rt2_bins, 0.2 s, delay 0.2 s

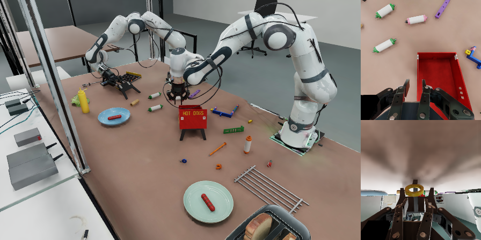R 447 -653 56, -26 89 -36, -96 -27 2, 40. L 371 -41 137, -16 -21 -97, -81 59 0, 30. Camera 1126 908 806, -53 -65 -55, -78 63 0

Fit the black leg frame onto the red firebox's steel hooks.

0 128 128 128 128 128 128 134 128 128 128 128 128 128 164
